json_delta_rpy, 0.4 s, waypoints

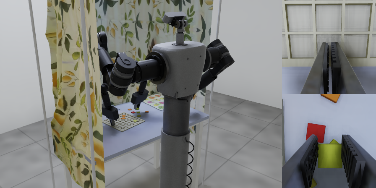R 498 -96 47, 34 2 -94, 12 -99 2, 24. L 424 181 21, 3 -24 -97, -99 -10 0, 3. Camera -1028 1153 875, 72 -61 -34, -65 -76 0

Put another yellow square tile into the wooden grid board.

{"right": {"position": {"x": -33.9, "y": 64.9, "z": 3.0}, "rotation": {"roll": -0.8, "pitch": -3.6, "yaw": 39.1}, "grip": 0.24}, "left": {"position": {"x": -0.1, "y": 0.1, "z": 0.0}, "rotation": {"roll": 0.1, "pitch": 0.0, "yaw": -0.1}, "grip": 0.02}}
